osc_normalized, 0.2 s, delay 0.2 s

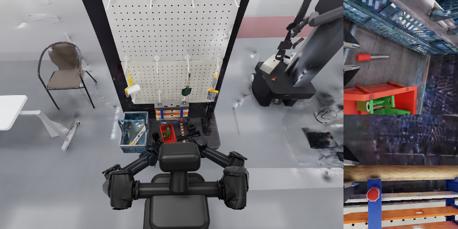R 602 -87 188, 95 31 -1, 1 0 100, 24. L 462 151 53, 69 22 -69, 30 -96 0, 26. Camera -156 18 1342, 57 1 -82, 0 -100 -1

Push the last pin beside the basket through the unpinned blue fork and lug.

[0.000, 0.000, 0.000, 0.000, 0.000, 0.000, 1.00, 0.004, 0.003, -0.003, 0.000, 0.000, 0.000, 0.52]
